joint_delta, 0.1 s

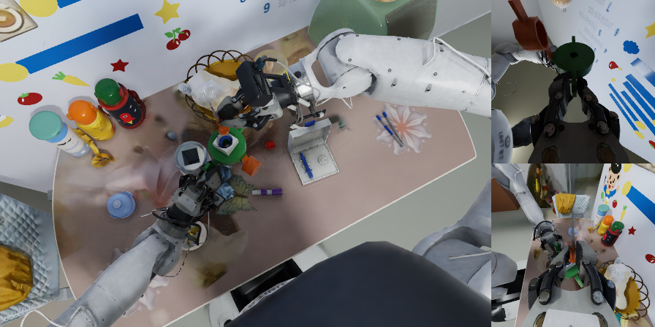R joints 40 -24 -39 -108 -2 -38 3, 430 -107 379, 23 93 -30, 97 -25 -1, 10. L joints 21 -55 20 -92 -153 2 -58, 390 -44 272, 34 -87 36, 94 33 -7, 8. Camera 213 -20 914, 22 -14 -97, -54 -84 0

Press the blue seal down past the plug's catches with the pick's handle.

R497505498490491507496490 L500500500500500500500492
